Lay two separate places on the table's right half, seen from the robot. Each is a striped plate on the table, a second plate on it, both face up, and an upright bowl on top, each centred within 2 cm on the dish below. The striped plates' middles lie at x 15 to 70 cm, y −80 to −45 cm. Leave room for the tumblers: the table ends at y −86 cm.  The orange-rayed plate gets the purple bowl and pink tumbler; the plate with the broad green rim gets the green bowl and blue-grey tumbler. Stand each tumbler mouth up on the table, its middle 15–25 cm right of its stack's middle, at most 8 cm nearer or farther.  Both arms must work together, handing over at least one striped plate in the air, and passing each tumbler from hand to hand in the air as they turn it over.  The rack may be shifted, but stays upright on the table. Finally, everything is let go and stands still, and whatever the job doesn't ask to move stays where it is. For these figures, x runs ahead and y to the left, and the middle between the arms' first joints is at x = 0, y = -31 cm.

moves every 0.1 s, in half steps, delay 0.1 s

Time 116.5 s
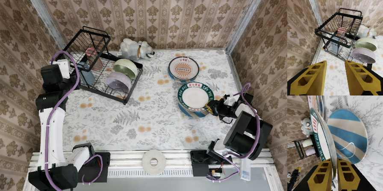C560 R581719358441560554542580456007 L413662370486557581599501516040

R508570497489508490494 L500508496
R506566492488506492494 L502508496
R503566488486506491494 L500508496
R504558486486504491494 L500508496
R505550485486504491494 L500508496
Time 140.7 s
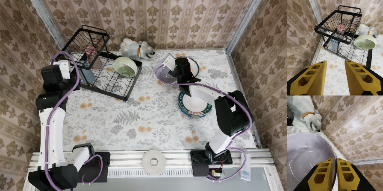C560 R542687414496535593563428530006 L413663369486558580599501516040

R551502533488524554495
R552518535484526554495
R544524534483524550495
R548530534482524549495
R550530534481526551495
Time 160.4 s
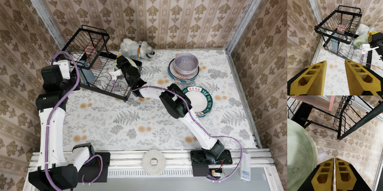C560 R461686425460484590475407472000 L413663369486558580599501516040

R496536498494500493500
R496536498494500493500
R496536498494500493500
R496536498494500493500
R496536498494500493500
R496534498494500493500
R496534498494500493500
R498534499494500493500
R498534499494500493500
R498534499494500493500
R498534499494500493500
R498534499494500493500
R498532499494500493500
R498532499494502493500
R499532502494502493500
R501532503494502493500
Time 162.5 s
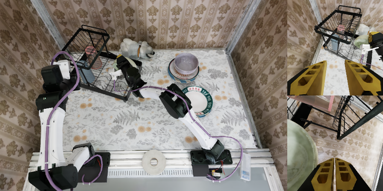C560 R461685424459481589477407470003 L413663369486558580599501516040

R509496447493502497518
R514500447486506491512
R519492458485510491508
R522476477483512494512
R522422490489512506512
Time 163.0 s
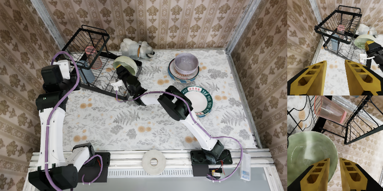C560 R461701414456497590465408480023 L413663369486558580599501516040

R512386492491512514517
R509372491492512516511
R506374492496510518506
R503384493497508516512
R502386496495510515511
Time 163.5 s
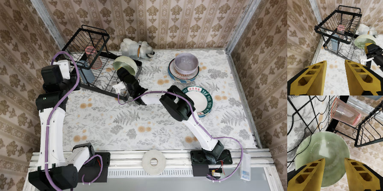C560 R463708413461516591456410497048 L413663369486558580599501516040

R501378498499510517506
R501372498499510517507
R499372497500508518507
R498368499504508520500
R498366499510508522500
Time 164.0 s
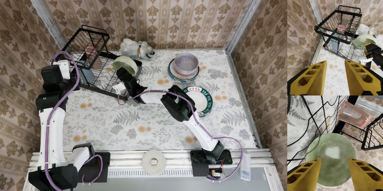C560 R464710413465526590452412507060 L413663369486558580599501516040

R498366499513506524500
R498364499515506525500
R496364500516506523500
R496364500516506523500
R497364501516506523500
R497364501516506523500
R496364500516506523500
R496364500516506523500
R496364500516506523500
R497364501516506523500
R497364501516506523500
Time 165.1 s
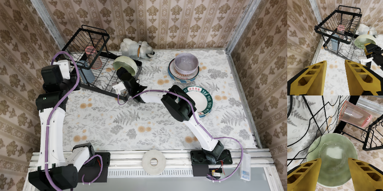C560 R464710413465528590452413509060 L413663369486558580599501516040

R496368500516504523500
R496372500516504523500
R494376499516502523500
R493376501516502523500
R493374501516502523500
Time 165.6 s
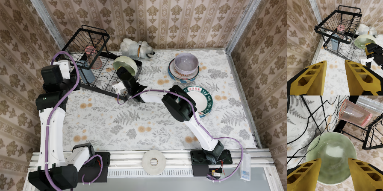C560 R464709413467529590452413510060 L413663369486558580599501516040

R493376501516502523500
R493374501518502524500
R493374501518502524500
R493374501518502524500
R493374501518502524500
R493374501518502524500
R493374501518502524500
R495382502516502523500
R497406501514502518500
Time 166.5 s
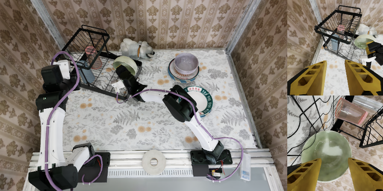C560 R464703413466525591455411508060 L413663369486558580599501516040

R499448502508502511500
R499486502
hold
hold
R495502515499500502500
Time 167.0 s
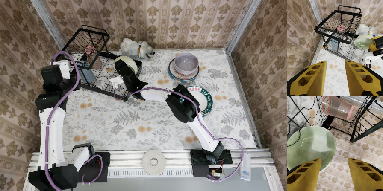C560 R464693413465519592460408504060 L413663369486558580599501516040

R490502531498498504500
R486510549496498503500
R485540555492498498500
R488582550485496491500
R493612548482496483500
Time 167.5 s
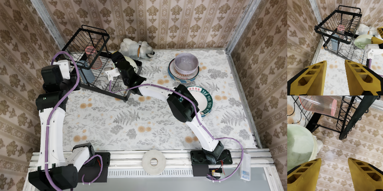C560 R460680417464509593470405498060 L413663369486558580599501516040

R491614542482496483500
R489600537485496484500
R490588531486494487500
R493592530486494487500
R495596531486496487500
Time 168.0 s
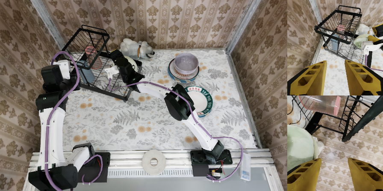C560 R458683423465512593468405500060 L413663369486558580599501516040

R496598533486496487500
R497602534485496484500
R502606529483496483500
R504608524483498483500
R506610520483498483460
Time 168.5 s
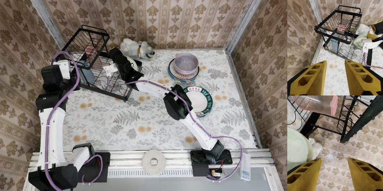C560 R456681425464511593470405499060 L413663369486558580599501516040

R506610520483498483460
R506604520485498484460
R505596518487498485479
R503588517488498488494
R503588517488496488500
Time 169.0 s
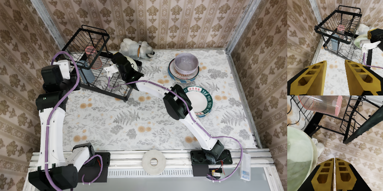C560 R457684425464513592468405501000 L413663369486558580599501516040

R503588517488496488500
R503588517488498488500
R503588517488498488500
R503588517488496488500
R503586517488496488500
R503586517488498488500
R501586516488498488500
R501586516488498488500
R501586516490496489500
R504586515490498489500
R504586515490498489500
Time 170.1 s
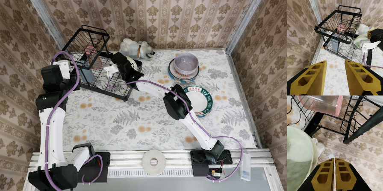C560 R457684426464514592467406501000 L413663369486558580599501516040

R504586515490496489500
R504586515490498489500
R502586514490498489500
R504586515490496489500
R504586515490496489500
R504586515490498489500
R500500500500500500500
hold
R501504503
R506506507
R505504504
R501502503
R500500500
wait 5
R511504481496500498514
R521506464493500497510
R535510439489500495524
R542500425490500498516
R535494435494500499509
R527514457496502503535
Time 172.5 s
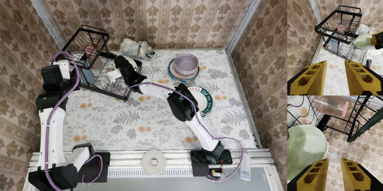C560 R462686416465522591462408508027 L413663369486558580599501516040

R519544478496502503535
R511568501497502501531
R502570514498502499515
R494550526500500500508
R494556532
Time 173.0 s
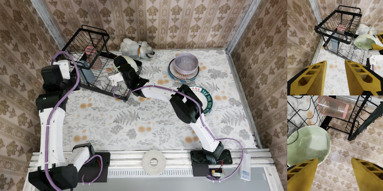C560 R464687412465522591464407508075 L413663369486558580599501516040

R489562537
R488564536
R491566538495500496500
R495570540494500493500
R495574540493500492500
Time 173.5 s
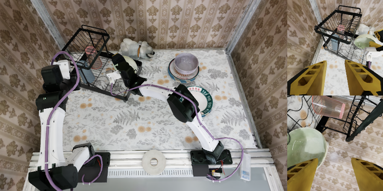C560 R461686416465518592468406506076 L413663369486558580599501516040

R495578540492498489500
R495580540490498489500
R495582540491498487500
R493582539491496487500
R499580539491498487500
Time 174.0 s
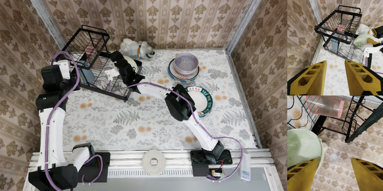C560 R458686420464517592469405505076 L413663369486558580599501516040

R504580539491500487500
R511576538491500487500
R511574538492500488500
R506570534492500488500
R503568537493500490500
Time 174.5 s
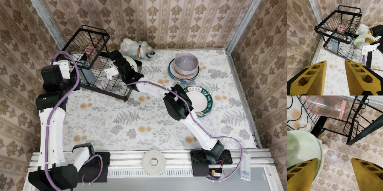C560 R456688424464519591468406507076 L413663369486558580599501516040

R506568534493500490500
R510566531493500490500
R513566528493500490500
R514564526493500490500
R514564526495500491500
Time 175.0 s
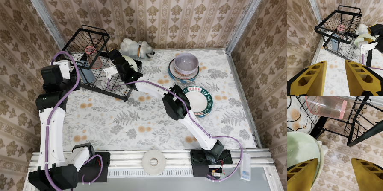C560 R455688425464520591467406507076 L413663369486558580599501516040

R514564526495500491500
R514564526495500491500
R514564526495500491500
R514564526495500491500
R514564526495500491500
R510558520495500491500
R500542509496498494500
R492516498
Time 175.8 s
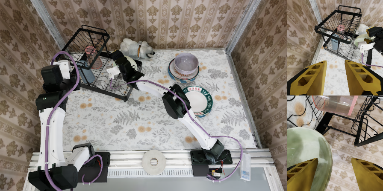C560 R459696429467524591464407511076 L413663369486558580599501516040

R486498491
R484496488
R485496489
R485498489
R485496489
R485496489
R485496489
R485498489
R485496489
R487496490
R487496490502496501460
R487496490502496501460
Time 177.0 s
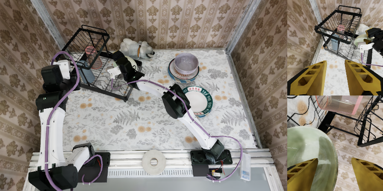C560 R459696429467524591464407511057 L413663369486558580599501516040

R487496490502496501460
R491488491502498501463
R491482491504500502473
R507488499503504495491
R504488500501504498491
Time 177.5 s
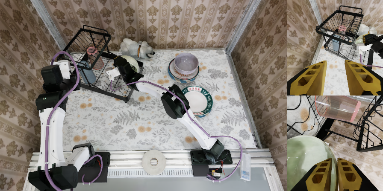C560 R457698428463524590464407510010 L413663369486558580599501516040

R504488500501504498491
R506488501
R506486501
R505482494509502500491
R504476486516502503491
R504470478524500505491
R504462473530500507491
R503454470532498508491
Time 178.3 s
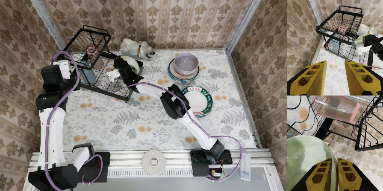C560 R457698426463518591464407503010 L413663369486558580599501516040

R503448470533498511491
R505442469533498513491
R505434469535498514491
R507424470535498519491
R507414470536496521491
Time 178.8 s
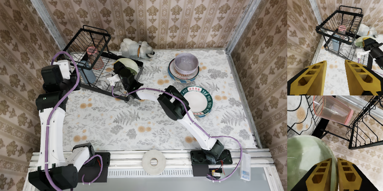C560 R456698422460503592464407488010 L413663369486558580599501516040

R508410473536496523491
R506406474534496522491
R504402482530496521491
R506400492526496519491
R507404499523496517491
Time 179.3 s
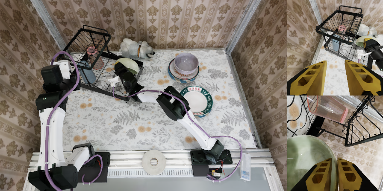C560 R457696420460494591468408480010 L413663369486558580599501516040

R508406506522496515491
R512406512522498515491
R512402517522498515491
R510402516521498516491
R507410514520496514491
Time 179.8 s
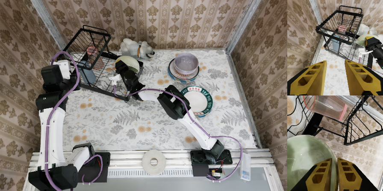C560 R459693423460491591469408477010 L413663369486558580599501516040

R501432507515496509491
R496450503512496508491
R494456499511496505491
R493456497510496507491
R494452495512496508491
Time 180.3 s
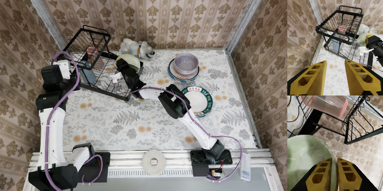C560 R460695425460492591468408478010 L413663369486558580599501516040

R496446494514498509491
R496450494512498508491
R496456494512498508491
R496458494510498507491
R496458494510498507491
R496456494510498507491
R496456494510498507491
R496456494510498507491
R496456494510498507491
R496458494510498507491
R496458494510498507491
R496458494510498507491
R496458494510498507491
R496458494510498507491
R497460496510498507491
R499460497509498509491
R499462497509500509491
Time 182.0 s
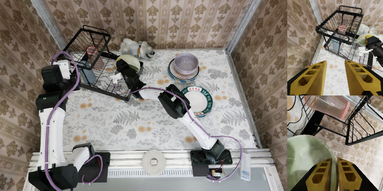C560 R460695425459493591467408478010 L413663369486558580599501516040

R499464497507500508491
R501466498507500508491
R503466499507500508491
R501468498507500508491
R501468498506500507491
R501468498506500505491
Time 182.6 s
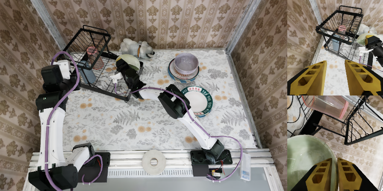C560 R459694425459491591468408477010 L413663369486558580599501516040

R502470501506500505491
R500470500506500505491
R501470498506500507491
R499470497506500507491
R501470498506500507491
R501470498506500507491
R500470500506500507491
R501470498506500507491
R501448498506500507491
R499428497506500507491
R502400496504500506491
R505374494501500507491
R507380494501500507491
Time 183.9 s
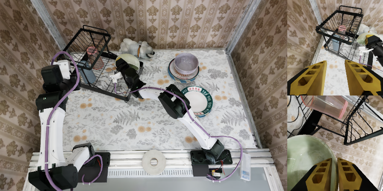C560 R459694425459493591466408478010 L413663369486558580599501516040

R515352492499500513491
R515358492501500516491
R521344488499500517491
R519354487499500517491
R535354481493502519491
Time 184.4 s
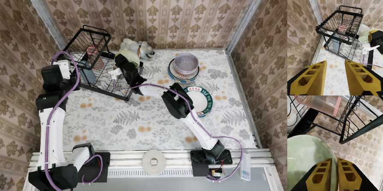C560 R459684425458496591466408481010 L413663369486558580599501516040

R551350475491504524491
R559358472488506525491
R581378469484510530491
R597408468479514530491
R601440472476516528491
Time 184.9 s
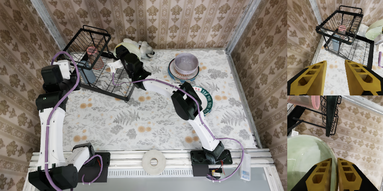C560 R465665421459497591477404486010 L413663369486558580599501516040

R608468476472520531491
R614484474469522534491
R602488475474522532491
R601490472475522535491
R604490471475524539491
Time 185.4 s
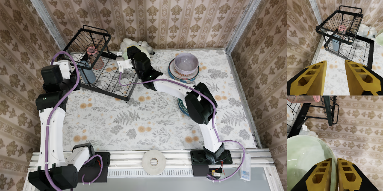C560 R480665416465507594489401504010 L413663369486558580599501516040

R598490470477522536491
R601492472476524537491
R607496470475526539491
R598498470477524536491
R600504469475526535491 L515508500498504499500
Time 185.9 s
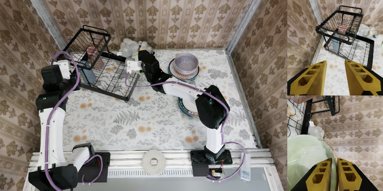C560 R493669412471517594506402519010 L413663369486558580599501516040

R603508469474526537491 L531518499494508499500
R596510470476524533491 L534522498494508499500
R598512469476524533491 L548536496488512501500
R595514467475524535491 L557552491484512501500
R589518464475522535491 L561556491482512500500
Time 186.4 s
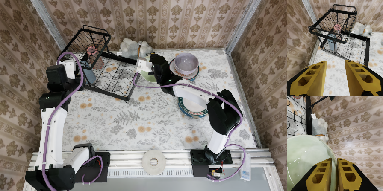C560 R508673408479526594524408531010 L420664370492559580600502508040

R586520463475520535491 L562560489480512500500
R583522464475520535491 L561562488479510501500
R582526461473518534491 L564572490477510502500
R564518468478516527491 L542564491479504503500
R564520468478516527491 L538566494479504503500
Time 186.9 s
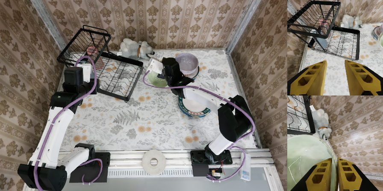C560 R522677404483536592541418540010 L436672369504565576600502494040

R565524464478516529491 L543566493479506503500
R576532460474518532491 L557576496476510504500
R563526465479516526491 L544564496481506502500
R563526465479516526491 L540562499483504503500
R562528462478516529491 L543562502488506503500
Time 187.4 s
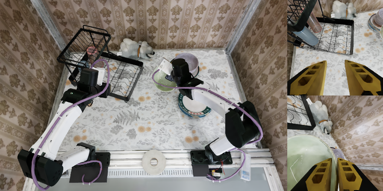C560 R533682401485544589555429544010 L447682368509573568599502484040

R573534457472516531491 L558570507486510502500
R559526463477514525491 L543558507488506501500
R557530463477514527491 L541556512490504502500
R554536459476514528491 L546558515493506501500
R564544453471516533491 L559572514490510502500
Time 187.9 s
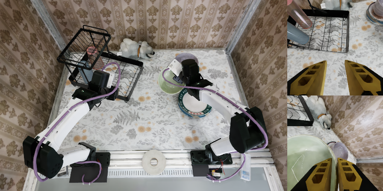C560 R544685398484551585566442547010 L457691369514578561597502476040

R554536459475514526491 L541560510490506502500
R556538455474516528491 L541558512493506501500
R560542453471516533491 L546558515494506499500
R560544451471516533491 L548562511491508500500
R568550448466516535491 L541560506491506500500
